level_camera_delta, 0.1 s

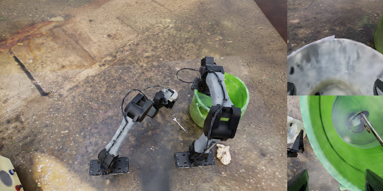R 303 816 513, 10 98 20, 89 0 -46, 64. L 172 1054 624, 66 38 65, 71 -3 -70, 88. Camera 1161, -2 86 52, 100 2 0

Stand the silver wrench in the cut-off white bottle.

R479504488491484500499 L465472496506500496493
